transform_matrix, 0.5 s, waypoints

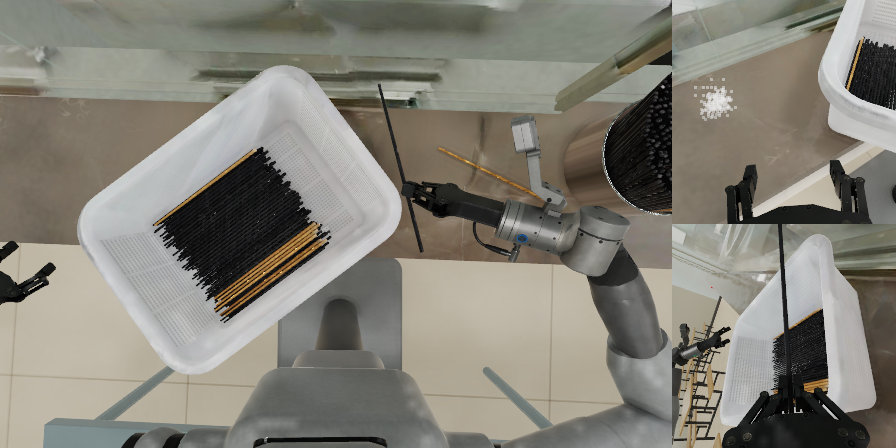R 370 -104 245, 30 91 -29, 41 -40 -82, 5. L 252 543 167, 71 -39 -59, -46 -89 4, 72. Camera 295 -6 837, 3 2 -100, 1 -100 -2
right matrix: 0.860 0.412 0.303 0.370 -0.127 -0.401 0.907 -0.104 0.495 -0.818 -0.292 0.245; gripper: 0.005
left matrix: 0.537 -0.458 0.709 0.252 -0.240 -0.888 -0.392 0.543 0.809 0.040 -0.587 0.167; gripper: 0.072

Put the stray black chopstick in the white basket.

right matrix: 0.864 0.498 0.072 0.375 0.016 -0.169 0.985 0.036 0.503 -0.850 -0.154 0.239; gripper: 0.000
